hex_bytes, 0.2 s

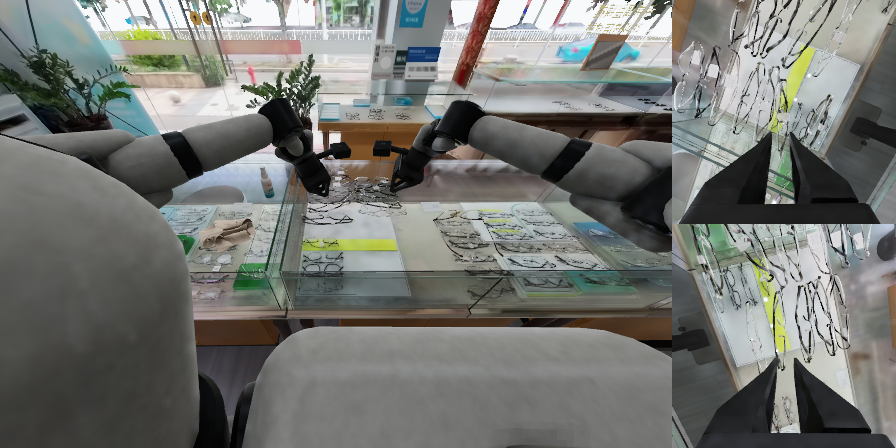R 167 362 508, -31 93 19, 27 -10 96, 20. L -35 362 488, 33 92 23, 39 10 -92, 21. Base. Camera 439, 0 71 70, 100 0 0

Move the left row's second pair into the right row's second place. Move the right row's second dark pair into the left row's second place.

7FE7F2857800800800C527DD80282F8007F57F3C12800800800
